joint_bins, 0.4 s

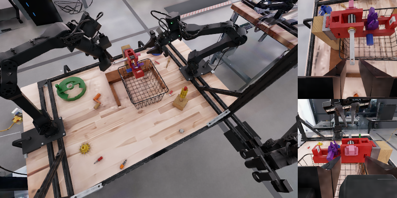R joints -39 45 29 -1 -35 -11, 104 -171 244, 4 97 -25, 100 -4 0, 37. L joints 16 99 100 -56 5 19, 107 29 262, 9 -57 -82, -99 4 -13, 19. Camera -445 102 774, 44 -23 -87, -46 -89 1

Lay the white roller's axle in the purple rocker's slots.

122 121 128 120 122 126 120 128 128 128 128 128 128 61
